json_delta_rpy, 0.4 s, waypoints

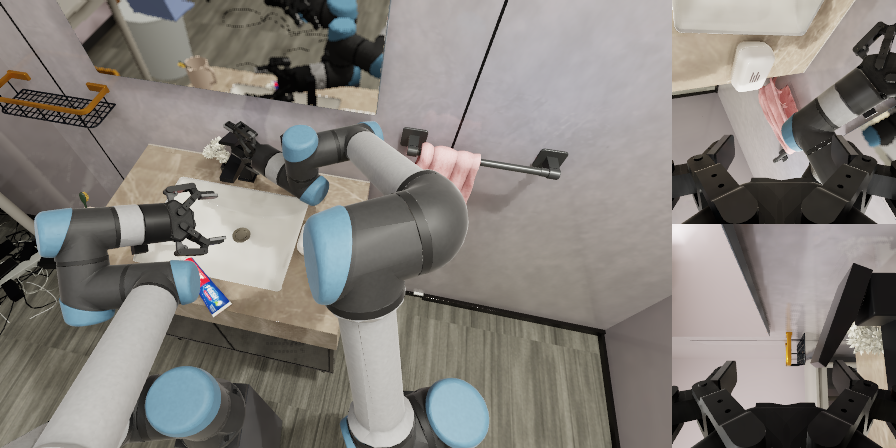R 620 269 239, 58 82 0, 0 0 -100, 85. L 341 235 282, 49 -72 -50, 85 25 47, 85. Camera -104 -26 945, 55 1 -83, 4 -100 1

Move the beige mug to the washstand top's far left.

{"right": {"position": {"x": -33.8, "y": -47.0, "z": 26.9}, "rotation": {"roll": -0.1, "pitch": 0.2, "yaw": 0.4}}, "left": {"position": {"x": 0.0, "y": 0.0, "z": -0.2}, "rotation": {"roll": 0.2, "pitch": 0.0, "yaw": 0.3}}}
